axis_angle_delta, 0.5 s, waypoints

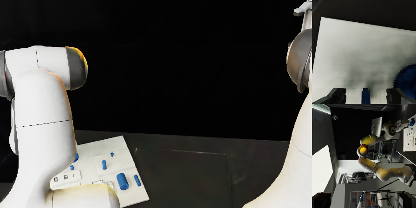R 401 -310 615, -40 91 -10, 4 -10 -99, 78. L 496 477 29, 2 1 -100, 51 -86 1, 48. Camera -387 31 880, 84 3 -54, 4 -100 0

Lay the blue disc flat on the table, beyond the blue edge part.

right position: 0.0 0.0 0.0; rotation: -0.15 0.24 -0.96 0.7
left position: 3.3 -4.8 5.4; rotation: -0.02 0.12 -0.99 8.1; gripper: 4.9
